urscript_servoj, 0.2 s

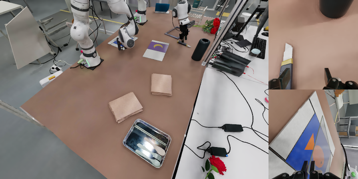R joints 33 21 11 -148 79 121 104, 111 -130 54, -65 60 -47, -35 32 88, 9. L joints -25 45 -4 -92 23 158 -32, 706 177 83, 40 -9 -91, -23 -97 0, 65. Camera 819 -1102 767, -30 51 -80, 87 50 -1
servoj([0.5733, 0.3584, 0.1912, -2.5847, 1.3849, 2.1087, 1.8189]) # right
rq_move(229) # right
servoj([-0.4287, 0.7778, -0.0719, -1.6094, 0.4038, 2.7576, -0.5656]) # left
rq_move(68) # left

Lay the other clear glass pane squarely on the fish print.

servoj([0.5685, 0.3555, 0.1841, -2.5902, 1.3667, 2.0952, 1.8269]) # right
rq_move(254) # right
rq_move(66) # left
